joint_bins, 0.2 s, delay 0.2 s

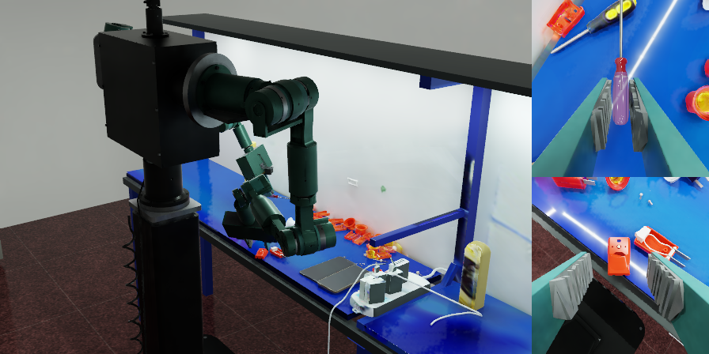R joints -87 89 32 -96 -21 64 39, 252 -14 53, 50 40 -77, 62 -78 0, 48. L joints 15 48 33 -84 -75 19 -9, 512 287 70, 24 -39 -89, -87 -50 -1, 15. Camera -762 -1441 911, 55 76 -34, 81 -59 0

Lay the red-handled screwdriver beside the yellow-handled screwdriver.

128 128 128 128 128 128 128 146 133 131 128 134 122 124 135 0
